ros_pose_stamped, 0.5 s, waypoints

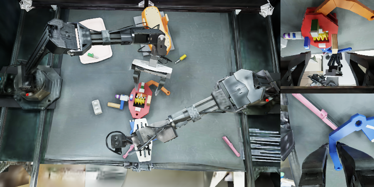R -222 -3 35, 0 -2 -100, 99 11 0, 13. L -29 -4 103, -66 15 -74, -23 -97 1, 69. Camera -284 22 937, 28 0 -96, 2 -100 1
right_pose: {position: {x: -0.2217, y: -0.0025, z: 0.0348}, orientation: {x: 0.665, y: 0.746, z: -0.004, w: 0.007}}
right_gripper: {position: 0.0134}
left_pose: {position: {x: -0.0291, y: -0.0036, z: 0.1026}, orientation: {x: -0.926, y: 0.111, z: 0.359, w: 0.039}}
left_gripper: {position: 0.0690}

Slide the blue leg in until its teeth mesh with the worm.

right_pose: {position: {x: -0.2222, y: -0.0015, z: 0.0412}, orientation: {x: 0.664, y: 0.748, z: 0.000, w: 0.002}}
right_gripper: {position: 0.0000}
left_pose: {position: {x: -0.0282, y: -0.0153, z: 0.1097}, orientation: {x: -0.922, y: 0.088, z: 0.376, w: 0.037}}
left_gripper: {position: 0.0694}
